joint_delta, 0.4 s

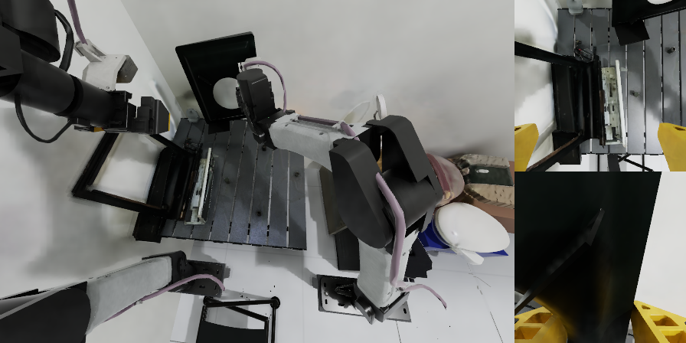R joints 37 121 87 17 24 4, 528 83 207, 94 20 -26, 22 -97 4, 45. L joints 13 78 99 -84 6 12, 276 282 317, 46 1 -89, 1 -100 -1, 94. Camera 43 -2 580, 46 10 -88, 10 -99 -7

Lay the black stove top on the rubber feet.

R459410510272311462455
